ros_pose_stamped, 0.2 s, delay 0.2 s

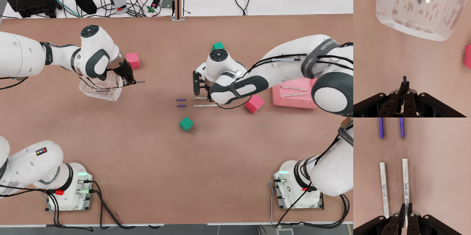R 413 -152 22, -1 -3 -100, 100 1 -1, 9. L 450 238 129, 0 -23 -97, 100 5 -2, 4. Camera -93 21 1040, 36 0 -93, -1 -100 -1
right_pose: {position: {x: 0.4130, y: -0.1520, z: 0.0223}, orientation: {x: 0.703, y: 0.711, z: -0.013, w: 0.009}}
right_gripper: {position: 0.0089}
left_pose: {position: {x: 0.4496, y: 0.2376, z: 0.1286}, orientation: {x: 0.685, y: 0.719, z: -0.085, w: 0.078}}
left_gripper: {position: 0.0041}

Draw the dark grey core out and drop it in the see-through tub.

right_pose: {position: {x: 0.4101, y: -0.1513, z: 0.0219}, orientation: {x: 0.700, y: 0.714, z: -0.005, w: 0.004}}
right_gripper: {position: 0.0286}
left_pose: {position: {x: 0.4805, y: 0.3757, z: 0.1353}, orientation: {x: 0.697, y: 0.710, z: -0.073, w: 0.075}}
left_gripper: {position: 0.0000}
